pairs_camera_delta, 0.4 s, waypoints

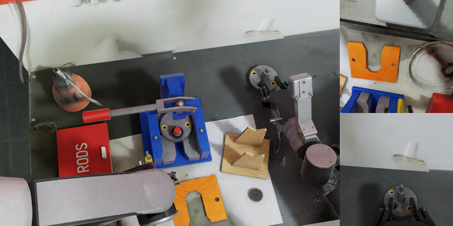R 255 -76 963, -21 -71 68, 97 -21 8, 30. L -25 149 811, 2 11 99, -94 33 -2, 35. Camera 918, 0 -36 -93

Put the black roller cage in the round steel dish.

R: grip=+1 | L: position x=+32 y=-68 z=+7 rotation rx=+7.7 ry=+9.0 rz=+26.8 grip=+1
